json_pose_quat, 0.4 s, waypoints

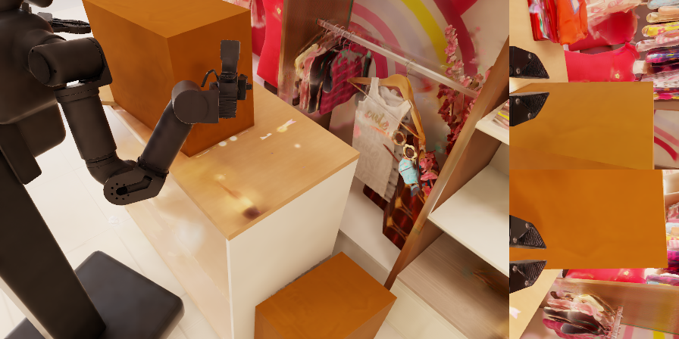R 396 -419 849, 84 41 -36, 43 -90 -1, 14. L 419 257 834, 76 -61 -24, -63 -78 1, 16. Camera -455 -975 1457, 62 36 -70, 51 -86 2
{"right": {"position": [0.396, -0.419, 0.849], "rotation": [0.130, -0.805, -0.180, -0.551], "gripper": 0.014}, "left": {"position": [0.419, 0.257, 0.834], "rotation": [0.209, 0.742, -0.258, 0.582], "gripper": 0.016}}

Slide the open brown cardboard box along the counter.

{"right": {"position": [0.473, -0.405, 0.853], "rotation": [0.145, -0.763, -0.182, -0.603], "gripper": 0.000}, "left": {"position": [0.444, 0.209, 0.832], "rotation": [0.271, 0.703, -0.338, 0.563], "gripper": 0.000}}
